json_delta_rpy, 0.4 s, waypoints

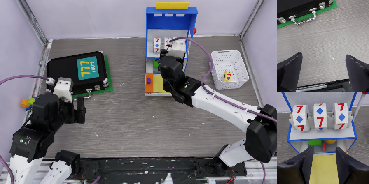R 385 -104 266, 97 -11 -21, -12 -99 -2, 38. L 182 266 251, 81 -13 -57, -16 -99 0, 77. Camera -168 15 970, 49 1 -87, -1 -100 -2

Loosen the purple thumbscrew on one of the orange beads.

{"right": {"position": {"x": -38.3, "y": -48.8, "z": -75.2}, "rotation": {"roll": 3.7, "pitch": 15.2, "yaw": -25.4}, "grip": 0.42}, "left": {"position": {"x": -0.3, "y": -0.8, "z": -0.4}, "rotation": {"roll": -0.1, "pitch": 0.1, "yaw": -0.6}, "grip": 0.88}}
